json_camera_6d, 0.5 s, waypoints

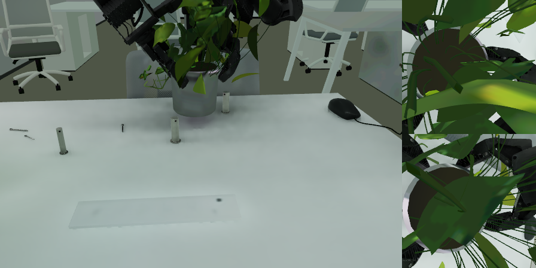R -48 -135 914, 53 65 54, 36 40 -84, 104. L 7 -147 945, -43 90 -7, -70 -29 65, 106. Camera 383, 0 -90 -43
{"right": {"position": [-0.048, -0.135, 0.914], "rotation": [0.766, -0.643, 0.018, 0.357, 0.403, -0.842], "gripper": 0.104}, "left": {"position": [0.007, -0.147, 0.945], "rotation": [-0.562, -0.331, -0.758, -0.705, -0.289, 0.648], "gripper": 0.106}}

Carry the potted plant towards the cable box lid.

{"right": {"position": [-0.053, -0.154, 0.958], "rotation": [0.698, -0.703, 0.137, 0.517, 0.362, -0.776], "gripper": 0.093}, "left": {"position": [-0.033, -0.175, 0.985], "rotation": [-0.437, -0.367, -0.821, -0.795, -0.270, 0.544], "gripper": 0.095}}
